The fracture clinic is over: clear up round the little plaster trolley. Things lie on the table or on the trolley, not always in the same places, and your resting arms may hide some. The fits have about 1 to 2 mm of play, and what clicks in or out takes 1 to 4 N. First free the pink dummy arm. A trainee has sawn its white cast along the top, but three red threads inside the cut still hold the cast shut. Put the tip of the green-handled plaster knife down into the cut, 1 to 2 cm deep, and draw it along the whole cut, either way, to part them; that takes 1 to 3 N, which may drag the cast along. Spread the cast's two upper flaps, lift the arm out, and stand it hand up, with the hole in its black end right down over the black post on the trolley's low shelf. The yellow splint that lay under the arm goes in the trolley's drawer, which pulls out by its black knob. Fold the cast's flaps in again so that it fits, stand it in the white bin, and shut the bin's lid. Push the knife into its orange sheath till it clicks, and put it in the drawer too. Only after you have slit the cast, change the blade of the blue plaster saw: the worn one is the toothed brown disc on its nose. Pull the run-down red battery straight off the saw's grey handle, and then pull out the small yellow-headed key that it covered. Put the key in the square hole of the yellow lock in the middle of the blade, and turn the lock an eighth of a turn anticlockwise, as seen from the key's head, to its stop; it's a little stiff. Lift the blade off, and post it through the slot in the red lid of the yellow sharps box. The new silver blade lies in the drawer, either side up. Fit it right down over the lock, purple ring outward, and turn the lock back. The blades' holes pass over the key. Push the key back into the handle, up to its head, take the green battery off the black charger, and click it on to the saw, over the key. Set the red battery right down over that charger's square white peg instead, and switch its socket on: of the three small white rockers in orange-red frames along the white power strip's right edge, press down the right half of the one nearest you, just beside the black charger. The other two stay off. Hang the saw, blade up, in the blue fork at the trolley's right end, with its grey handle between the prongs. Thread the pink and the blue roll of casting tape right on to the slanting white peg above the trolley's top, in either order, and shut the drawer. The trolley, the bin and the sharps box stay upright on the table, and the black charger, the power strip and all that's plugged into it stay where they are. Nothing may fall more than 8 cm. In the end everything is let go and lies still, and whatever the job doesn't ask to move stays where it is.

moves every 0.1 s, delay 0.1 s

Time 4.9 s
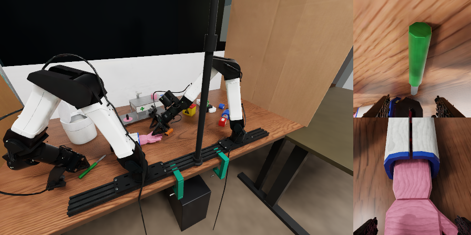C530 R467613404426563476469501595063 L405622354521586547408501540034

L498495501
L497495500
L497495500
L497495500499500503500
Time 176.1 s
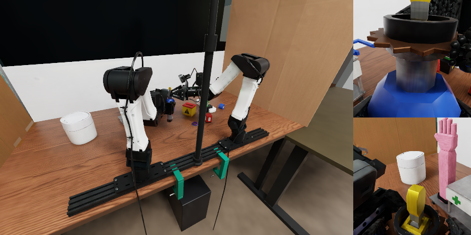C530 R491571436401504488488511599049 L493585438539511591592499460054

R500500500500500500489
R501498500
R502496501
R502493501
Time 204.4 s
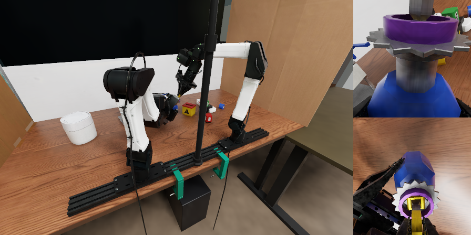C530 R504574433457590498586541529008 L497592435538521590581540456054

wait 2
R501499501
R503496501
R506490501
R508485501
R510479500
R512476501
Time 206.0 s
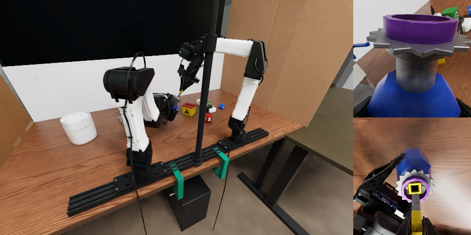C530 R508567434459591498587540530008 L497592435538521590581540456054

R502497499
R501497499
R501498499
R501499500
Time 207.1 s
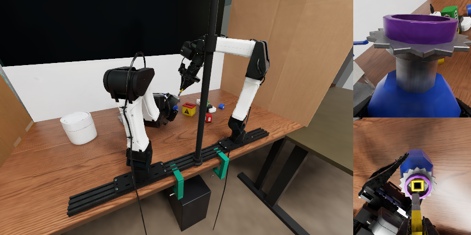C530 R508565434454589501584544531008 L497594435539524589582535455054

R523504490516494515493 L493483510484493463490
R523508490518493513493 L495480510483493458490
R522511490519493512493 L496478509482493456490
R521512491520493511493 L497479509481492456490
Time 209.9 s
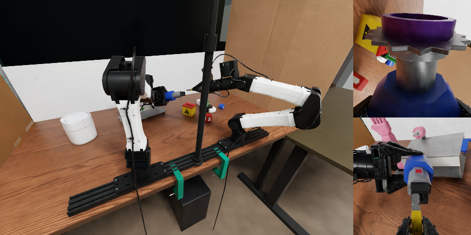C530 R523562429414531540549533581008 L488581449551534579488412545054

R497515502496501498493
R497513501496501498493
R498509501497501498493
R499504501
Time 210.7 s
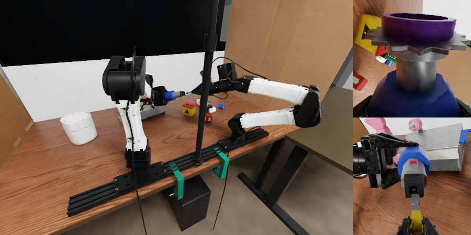C530 R522566429415534540551535579008 L488581449551533579488411545054

R497500501
R494501502501499500493
R495501502
R498502501
hold
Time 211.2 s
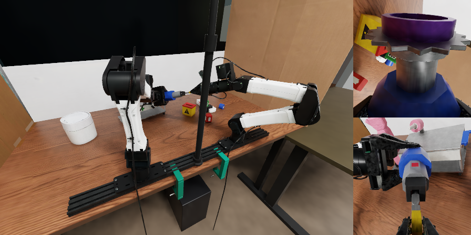C530 R521566430415534540551534579008 L488581449551533579488411545054

hold
hold
R499501500
R498502501
R497502501
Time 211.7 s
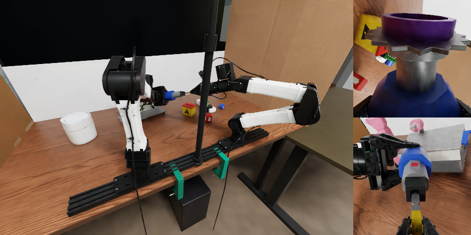C530 R520567430415533540550534579008 L488581449551533579488411545054

R497503501
R497502501
R498502502
R497502502
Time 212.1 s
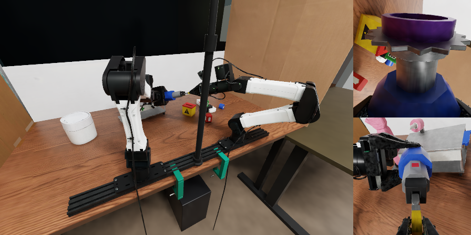C530 R519567430415534540550534579008 L488581449551533579488411545054

R497502502
R493503504
R489504505499500498493
R487505507498500497493
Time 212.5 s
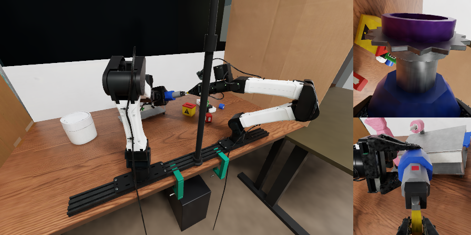C530 R517568431415533540550534580008 L488581449551533579489411545054

R486503507498500498493
R491499505
R495496502 L501498500
R498495500 L502498499
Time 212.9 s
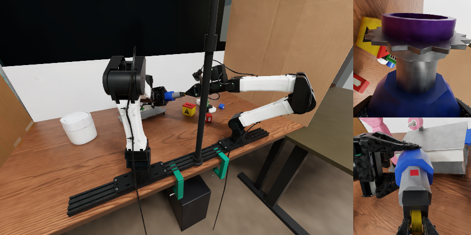C530 R514570433415536539551533579008 L488582449551534579490411545054

R498495500 L502498499
R498495500 L502498499
R498495500 L502498499
R499495499 L502498499
R499496499 L503498499
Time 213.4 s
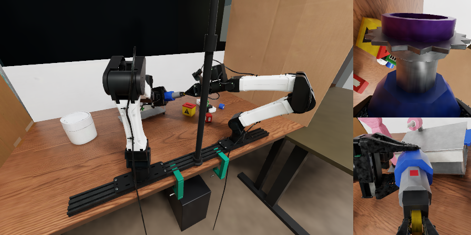C530 R514570434416536540552533579008 L487582449550534580489411545054

R500496499 L502498499
R500497499 L502498499
R500497499 L501498499
R500498499 L501498499
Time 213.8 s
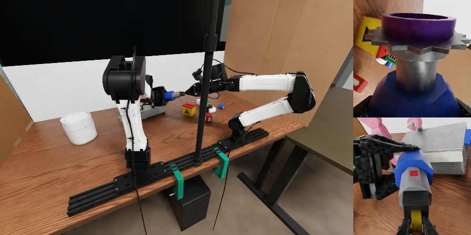C530 R514569434416536540552534579008 L487582449550534579488412545054

R500498499
R500498499
R500498499
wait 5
R499500500500500500523
R499500500500500500523
R500500500500500500517
L497502501
L497503502
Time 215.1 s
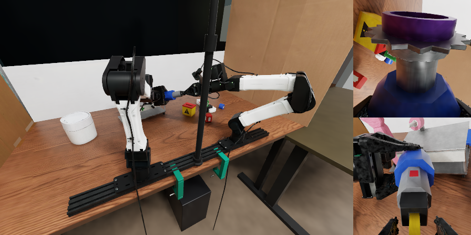C530 R513569433415536539551534579030 L488581448552533579488411545054

R501500502 L497503502
R519496499500502497500 L497503502
R538491496499504495500 L497503502
R543497520498509487500 L497503502
R538505545498511479500 L498503501
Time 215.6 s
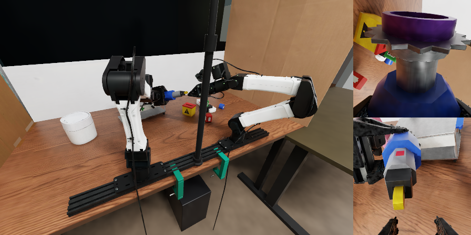C530 R521570433420545540557534575030 L488581449552533579488411544054

R533523562493511470500 L499503501
R533533565490510467500 L499503501
R534530566489507468533 L500502500
R537529568488507468533 L500502500
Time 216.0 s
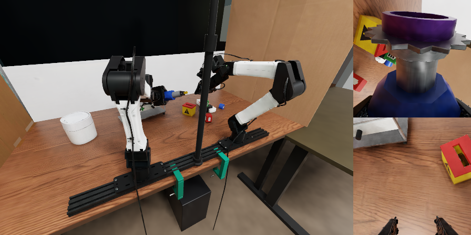C530 R532578452446573542577524559038 L488581449551533580488411544054

R540528570486506468516 L500502500
R542530569483505469500
R543531569480503471500 L501502500
R544532569478502473500 L501502500
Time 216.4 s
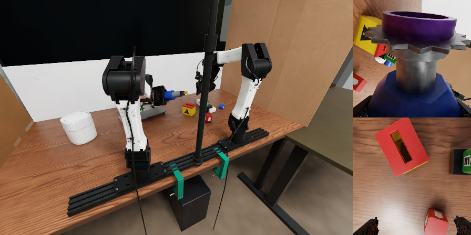C530 R543588474477594524587510548062 L488581449551533580488411544054

R538527559482501479500 L500502500
R533522548486499484500 L500502500
R522511527493498490500 L500502500
R514506515498498494500
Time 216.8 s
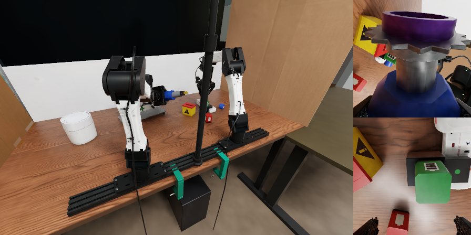C530 R552596493497600502590502544062 L488581449551533580488411544054

R510514504499498496500
R508525502499498497500
R509526498498499497500
R510522493495499497500
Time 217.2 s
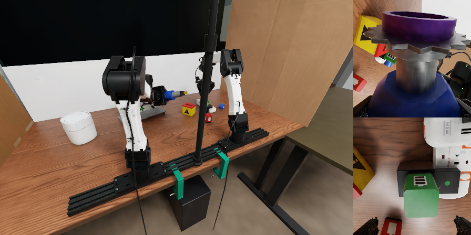C530 R552598496498600504590500544062 L488581449551533580488411544054

R509515494496499497500
R508513496497499497500
R508513496497499497500
R508513496497499497500
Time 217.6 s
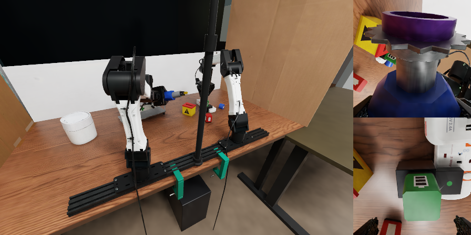C530 R553600495499600503590500545062 L488581449551533579488411545054

R507510496497499498500
R506507498
R504504499
R502502500
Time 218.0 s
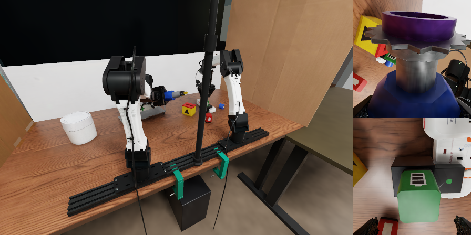C530 R554602494501600500589499545062 L488581449551533579488411545054

hold
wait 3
R501512500
R501524501500501500500
R501528498
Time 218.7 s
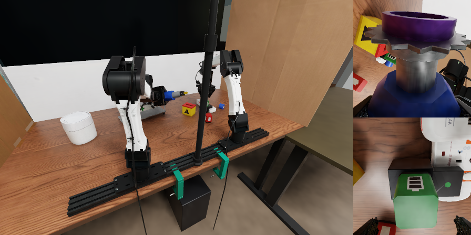C530 R555605495501600501589499545062 L488581449551533579488411545054

R501526497
R500515498
R500506499
hold
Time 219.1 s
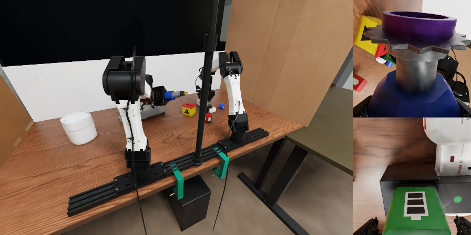C530 R555613494501600500589499545062 L488581449551533579488411545054

hold
hold
R500499500500501500465
R500499500500501500465
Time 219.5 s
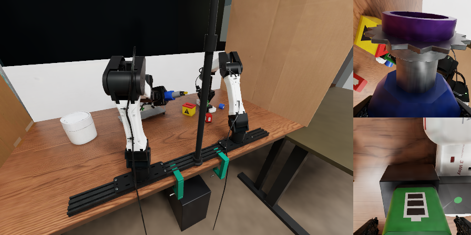C530 R555613494501600500589499545054 L488581449551533579488411545054

R499499500500501500483
R500499500500501500488
R500499500500501500488
R500499500500501500488
R499491505503500501490
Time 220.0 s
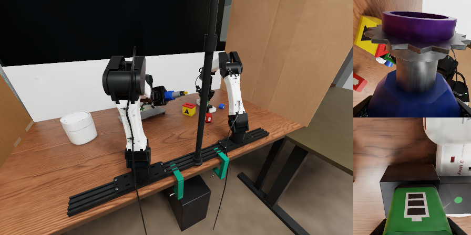C530 R555613494501600500589499545040 L488581449551533579488411545054

R497483509505500501490
R497478508505500501490
R497474508505500501490
R497469509506500501490
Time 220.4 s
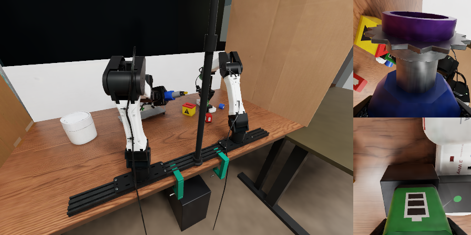C530 R555612495501600499589499545040 L488581449551533579488411545054

R497465508506500501490
R498461508506500502490
R498457508507500502490
R498456507507499502490
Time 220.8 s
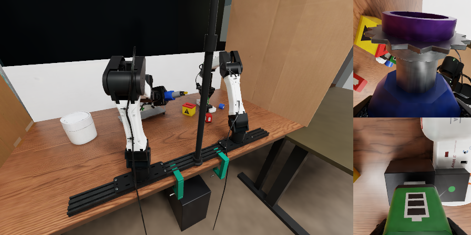C530 R555607495501600499590499544040 L488581449551533579488411545054

R498455506507499502490
R492457493513490505490
R485460480519481508490
R481459461523470509490
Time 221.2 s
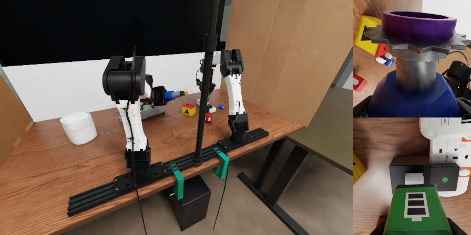C530 R555599494500600504589498546040 L488581449551533579488411545054

R476459451524463510490
R471463446525458510490
R470466445526456509490
R471469445526455508490
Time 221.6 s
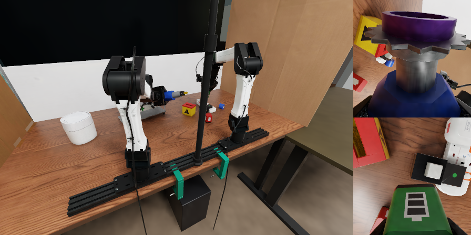C530 R551589480486595529571489570040 L488581449551533579488411545054

R471469445527455508490
R471470446529456507490
R470471445530456507490
R471472444531457506490
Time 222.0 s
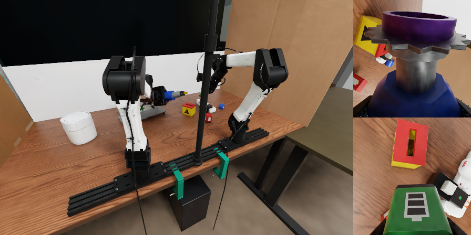C530 R545581463464582545541470586040 L488581449551533579488411545054

R471473444532458505490
R472473444533460505490
R473474444533461505490
R474474443534463506490
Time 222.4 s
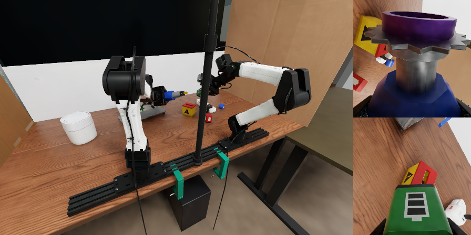C530 R538573446441562552511442581040 L488581449551533579488411545054

R475475443535464506490
R480478451530471505490
R485484461525477503490
R492490478516487502490
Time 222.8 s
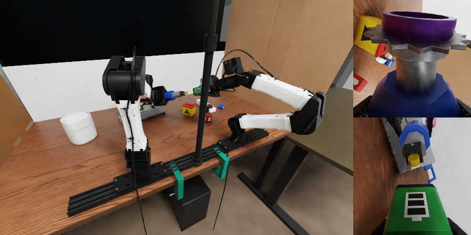C530 R531565429420539545492418556040 L488581449551533579488411545054

R497494490510493500490
R487501502506497500490
R475505508505497501490
R480509506
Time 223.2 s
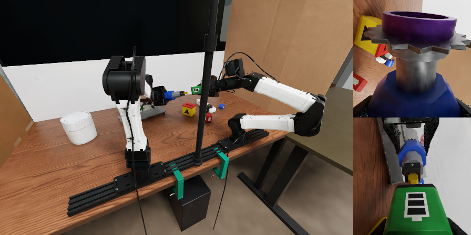C530 R527563427415532542490412546040 L488581449551533579488411545054

R492509503
hold
R499495497
R498495496
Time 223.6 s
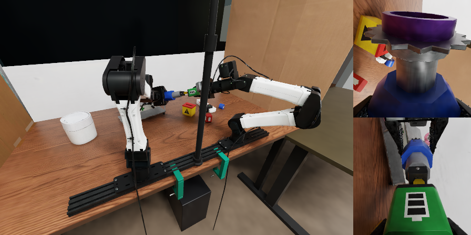C530 R524567429416535543488412547040 L488581449551533579488411545054

R498495496
R499496497
R500497498
R500498498
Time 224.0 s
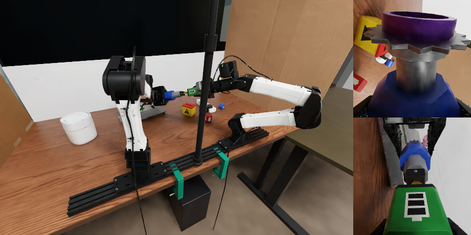C530 R524566429416533542488412546040 L488581449551533579488411545054

hold
hold
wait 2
R496503500
R492505501500499499490
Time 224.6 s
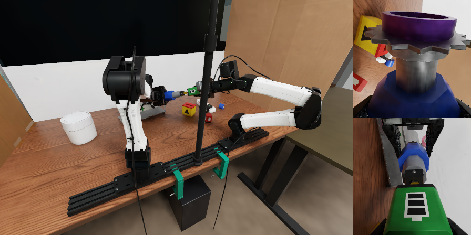C530 R524565428415532542489411545040 L488581449551533579488411545054

R493506502
R495507505498501497490
R497505505
R497504505
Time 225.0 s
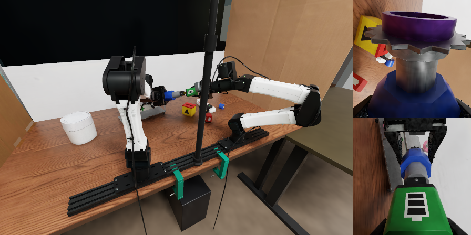C530 R522566428414533540487412545040 L488581449551533579488411545054

R497502505
R497502505
R494504507500502499490
R490505508501503500490
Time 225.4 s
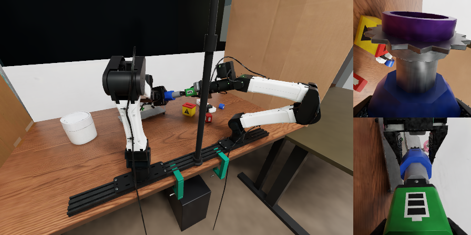C530 R520566429414532540488412545040 L488581449551533579488411545054

R493506507500503499490
R498507506499503498490
R501504505500503498490
R501503504
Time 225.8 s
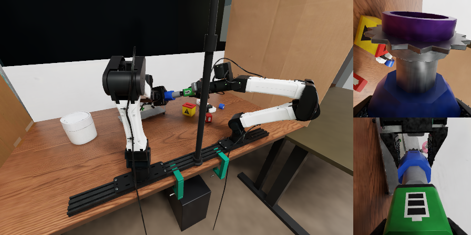C530 R518567429414532540488411545040 L488581449551533579488411545054

R501503504
R501503504
R501503503
R501502502
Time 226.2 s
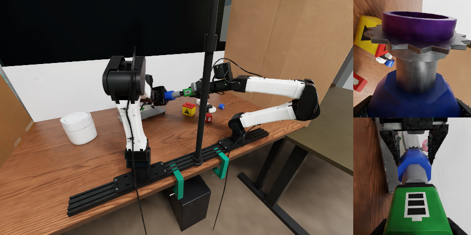C530 R518567430415532541488411545040 L488581449551533579488411545054

hold
hold
hold
hold
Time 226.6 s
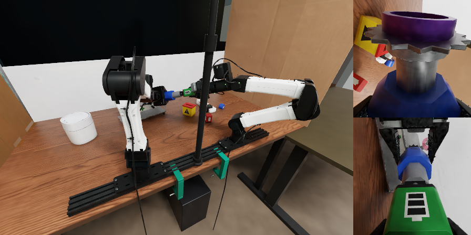C530 R518567430415532542488411545040 L488581449551533579488411545054

R498502500
R497503501
R497502501
R496501501
R496499500
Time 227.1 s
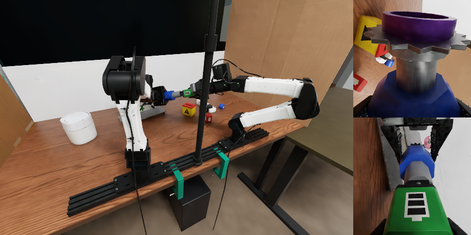C530 R518568431416533542488412545040 L488581449551533579488411545054

R496500500
R496501499
R495500500
R492501501
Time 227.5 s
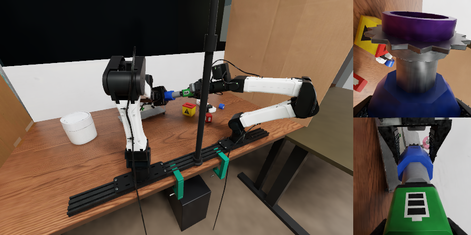C530 R517568432416533543488411545040 L488581449551533579488411545054

R490502503
R488503504
R488503504500501500490
R491502502 L502499499
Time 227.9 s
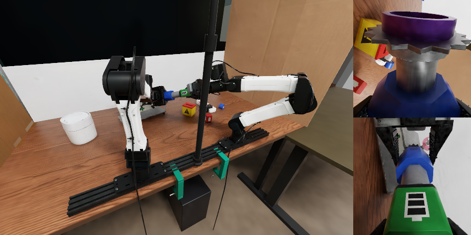C530 R513569433416533543488411544040 L487581449550534580488411544054

R496500500 L503499499
R498499499 L503499499
R498499499 L503499499
R498499498 L503499499
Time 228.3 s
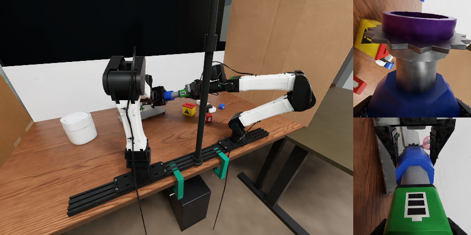C530 R512570434416533544488411544040 L486581449549534580488411545054

R498499498 L503499499
R498499499 L503499499
R498499499 L503499499
R498499499 L503499499
R496500501 L503499499
R494501502 L503499499
